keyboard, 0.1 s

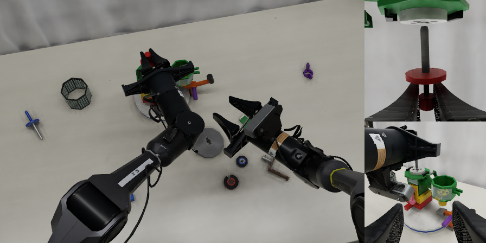R 98 801 398, -73 16 66, 67 0 74, 47. L -79 783 523, -39 15 91, -92 -1 -39, 14. Camera 986, 0 91 42, 100 0 0

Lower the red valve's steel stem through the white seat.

L> f1 w1 x14
